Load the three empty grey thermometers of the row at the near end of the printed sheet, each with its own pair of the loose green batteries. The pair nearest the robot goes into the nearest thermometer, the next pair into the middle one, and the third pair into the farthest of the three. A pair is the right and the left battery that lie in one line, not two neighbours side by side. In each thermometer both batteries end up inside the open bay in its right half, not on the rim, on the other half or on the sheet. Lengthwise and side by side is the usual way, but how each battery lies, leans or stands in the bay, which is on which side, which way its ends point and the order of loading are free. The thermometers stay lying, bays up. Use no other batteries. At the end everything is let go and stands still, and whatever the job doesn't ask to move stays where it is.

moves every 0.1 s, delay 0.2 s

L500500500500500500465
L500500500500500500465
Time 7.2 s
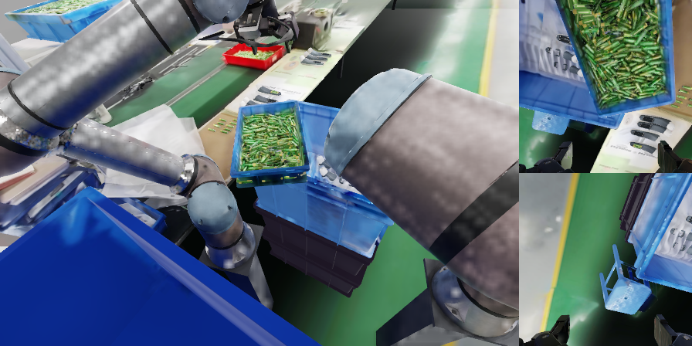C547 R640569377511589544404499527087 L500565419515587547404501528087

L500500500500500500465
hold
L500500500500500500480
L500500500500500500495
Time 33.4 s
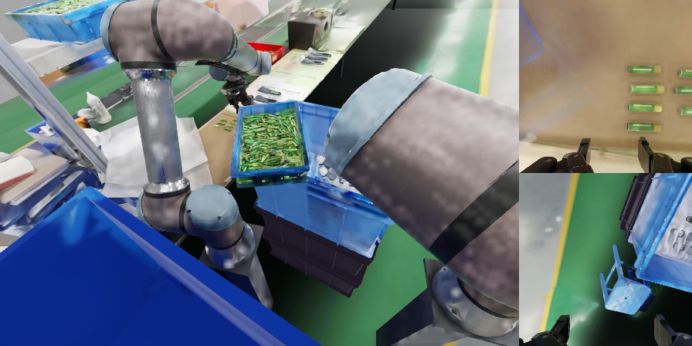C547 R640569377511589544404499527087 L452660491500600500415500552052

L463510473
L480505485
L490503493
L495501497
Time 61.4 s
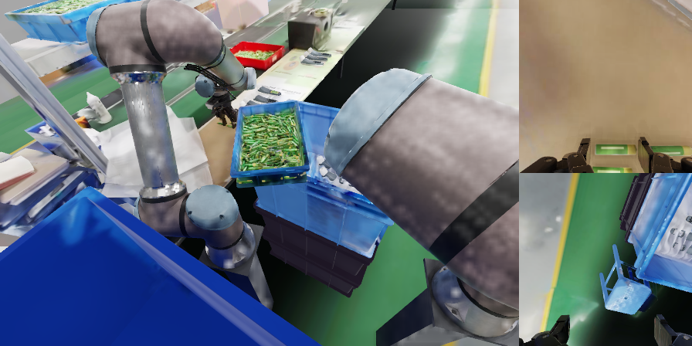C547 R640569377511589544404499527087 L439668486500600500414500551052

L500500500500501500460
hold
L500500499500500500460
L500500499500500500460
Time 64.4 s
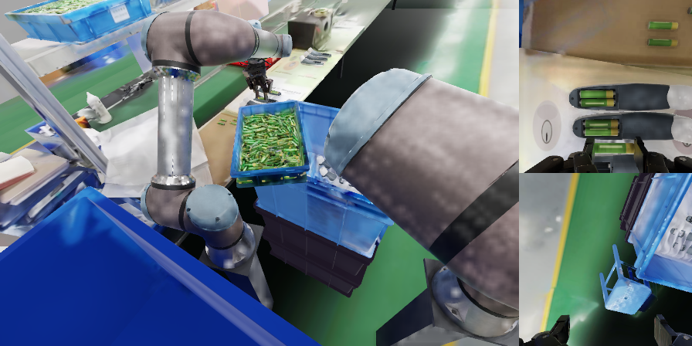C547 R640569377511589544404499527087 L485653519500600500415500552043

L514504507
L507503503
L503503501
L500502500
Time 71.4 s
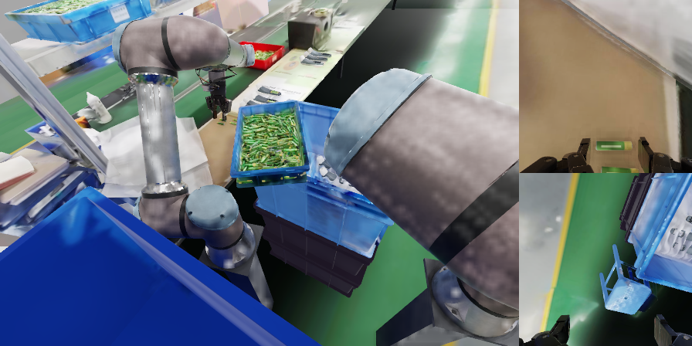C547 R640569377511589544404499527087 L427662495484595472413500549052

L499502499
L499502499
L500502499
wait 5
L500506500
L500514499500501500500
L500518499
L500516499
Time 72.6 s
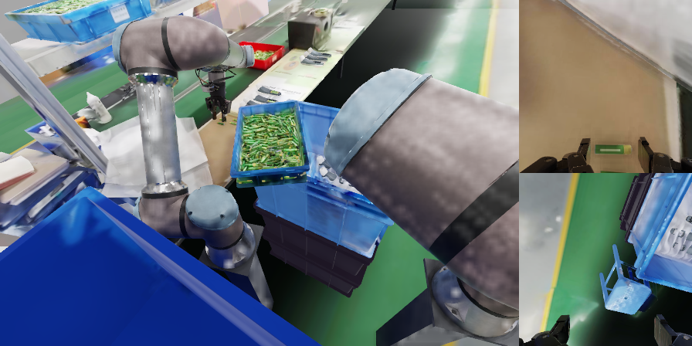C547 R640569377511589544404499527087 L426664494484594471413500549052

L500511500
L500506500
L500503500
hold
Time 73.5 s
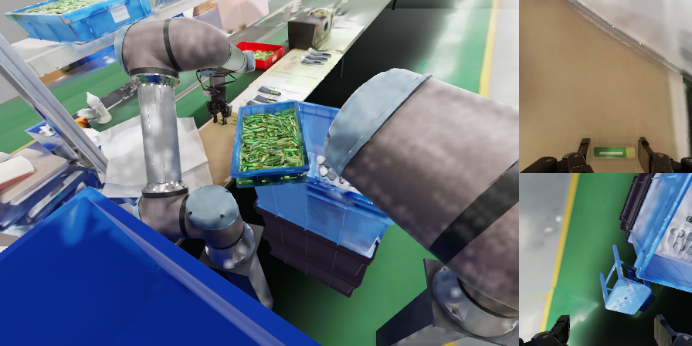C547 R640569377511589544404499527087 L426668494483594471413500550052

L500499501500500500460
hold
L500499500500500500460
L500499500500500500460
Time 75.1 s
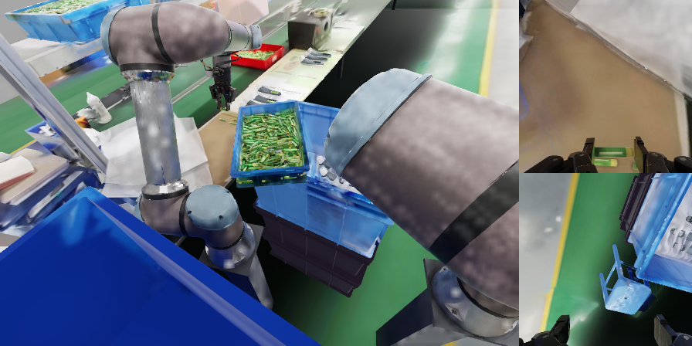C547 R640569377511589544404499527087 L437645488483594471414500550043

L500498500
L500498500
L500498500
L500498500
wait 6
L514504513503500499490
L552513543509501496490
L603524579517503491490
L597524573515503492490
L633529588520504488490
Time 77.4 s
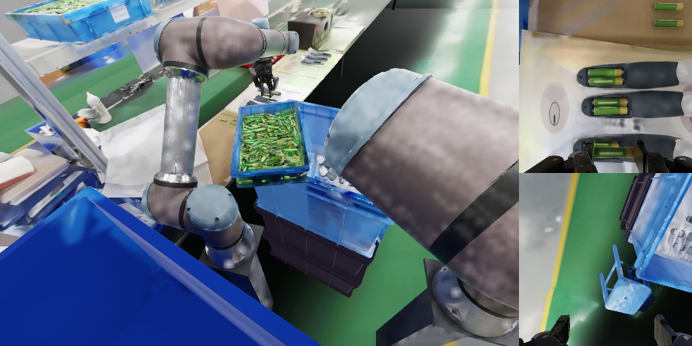C547 R640569377511589544404499527087 L490654522499600499416500554044

L506504502
L503503500
L502503500
L501503500
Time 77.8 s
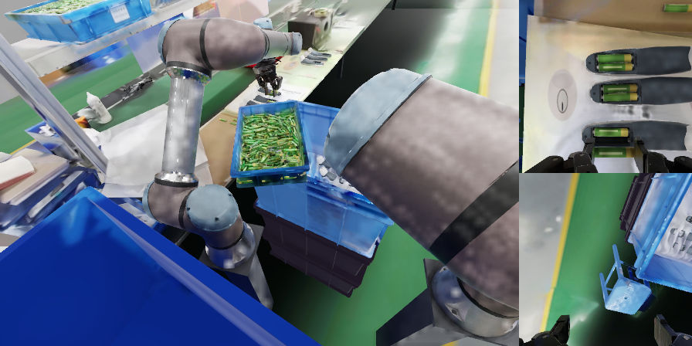C547 R640569377511589544404499527087 L492654523500600500416500554044

L501503500
L501503500
L501503500
L501503500
L501502500
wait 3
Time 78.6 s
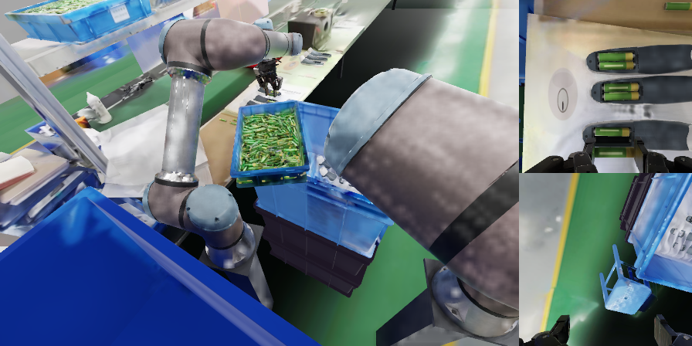C547 R640569377511589544404499527087 L492655523500600500416500554044

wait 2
L499505499
L499514499
L498518498
L498517498
L498513498
L499508499
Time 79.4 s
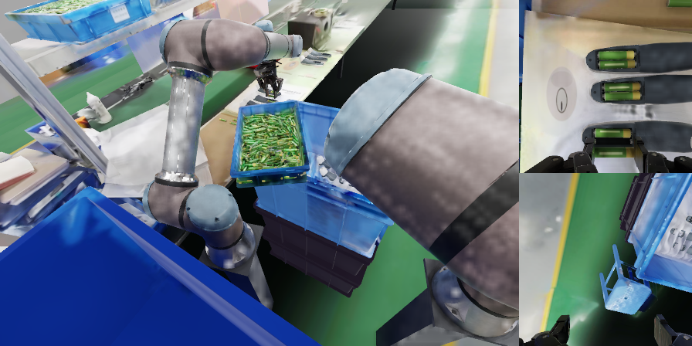C547 R640569377511589544404499527087 L492658523500600500416500554044

L499505499
L499503499
L499502499
hold
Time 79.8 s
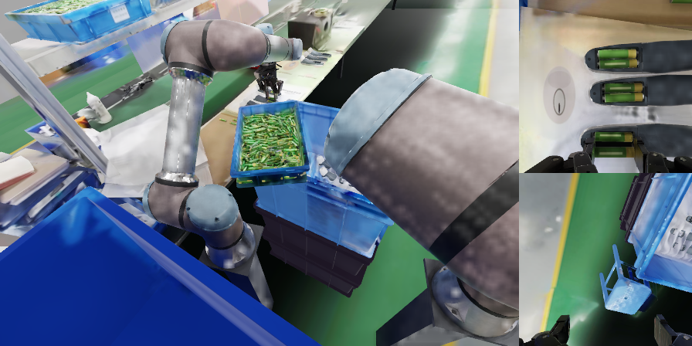C547 R640569377511589544404499527087 L492659523500600500416500554044

hold
L499501500500501501540
L499500500500501501540
L499500500500501500540
L500500500500501500540
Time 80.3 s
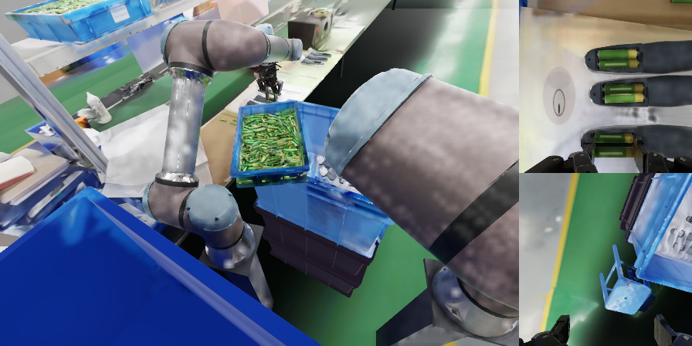C547 R640569377511589544404499527087 L492660522500600500416500554044

L500500500500500500537
L500500500500500500522
L500500500500500500508
hold
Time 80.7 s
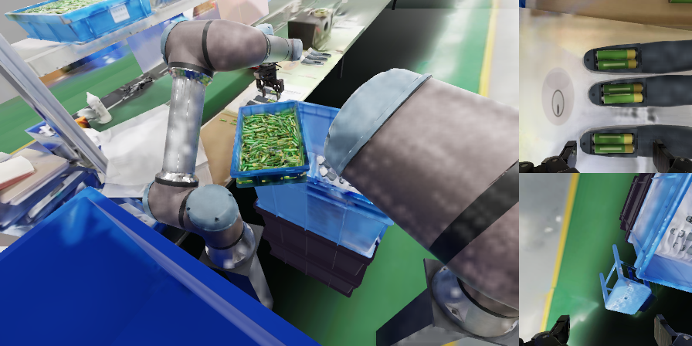C547 R640569377511589544404499527087 L492660522500600500416500555083

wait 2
L500482501
L500448501
L500430500
L500435500
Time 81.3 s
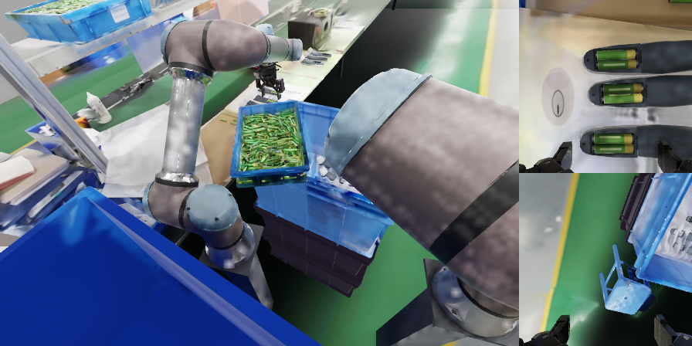C547 R640569377511589544404499527087 L492658522500600499416500555087

L500453500
L500472499
L500484500
L500491500
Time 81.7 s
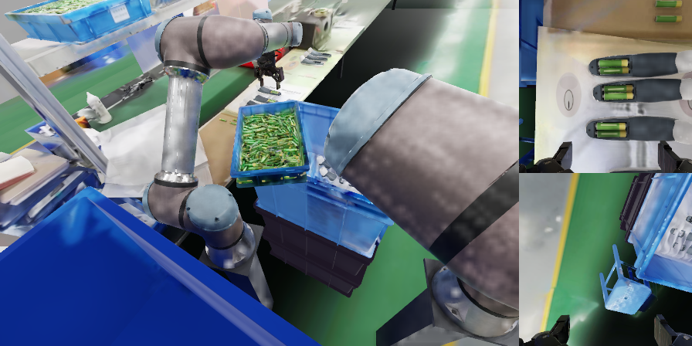C547 R640569377511589544404499527087 L492645522500600500416500555087

L500494500
L500495500
L500496501
L500496501
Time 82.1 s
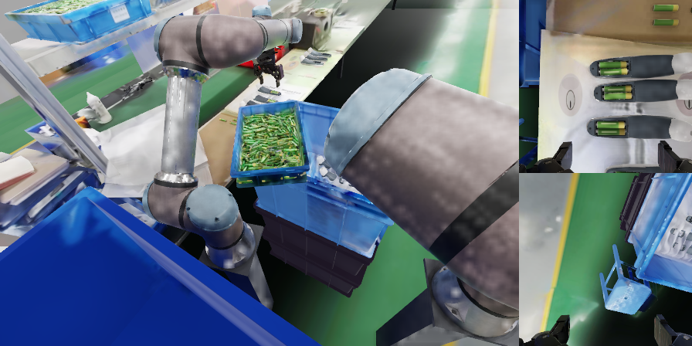C547 R640569377511589544404499527087 L492643522500600500416500555087

L500496501
L500497500
L500497500
L500498500
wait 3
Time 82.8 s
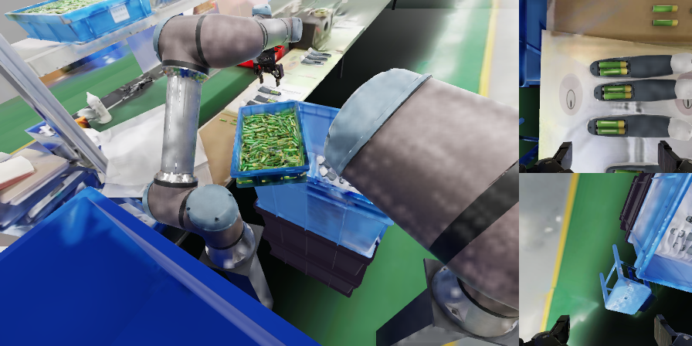C547 R640569377511589544404499527087 L492642522500600500416500555087

hold
hold
hold
hold
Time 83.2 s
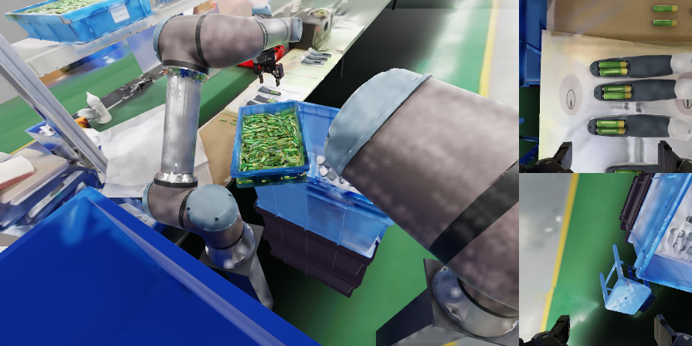C547 R640569377511589544404499527087 L492642522500600500416500555087

hold
hold
hold
hold
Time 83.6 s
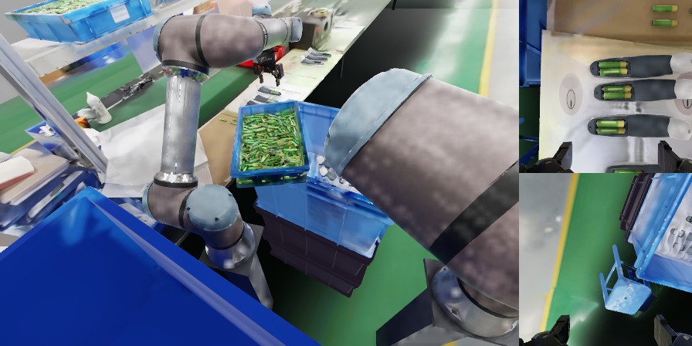C547 R640569377511589544404499527087 L492642522500600500416500555087

hold
hold
hold
hold
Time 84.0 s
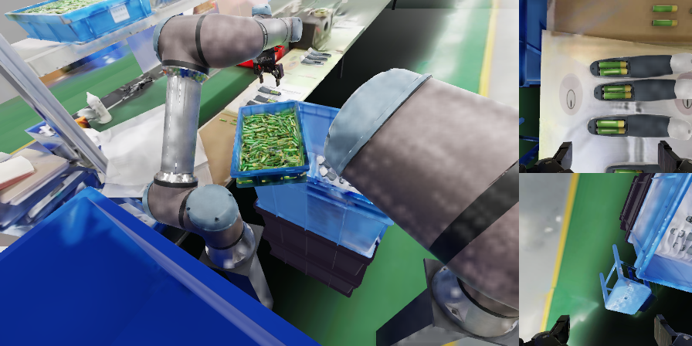C547 R640569377511589544404499527087 L492642522500600500416500555087

done
